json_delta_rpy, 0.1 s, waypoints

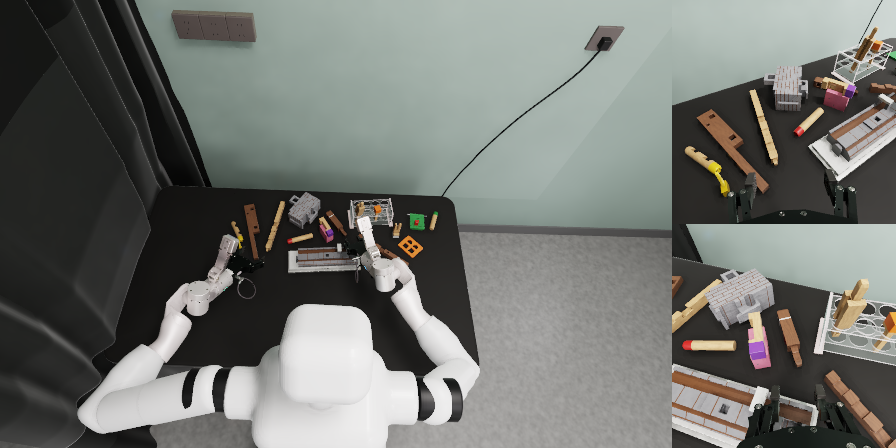R 552 -81 110, 76 34 -55, 39 -92 -1, 36. L 460 254 148, 80 -40 -45, -44 -90 2, 71. Camera -137 -11 1309, 53 0 -85, 3 -100 3

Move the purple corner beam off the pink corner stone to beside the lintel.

{"right": {"position": {"x": 16.5, "y": 32.0, "z": -15.3}, "rotation": {"roll": 0.3, "pitch": -1.2, "yaw": 4.2}}, "left": {"position": {"x": -8.5, "y": 19.7, "z": -9.0}, "rotation": {"roll": -0.2, "pitch": -2.2, "yaw": -4.0}}}
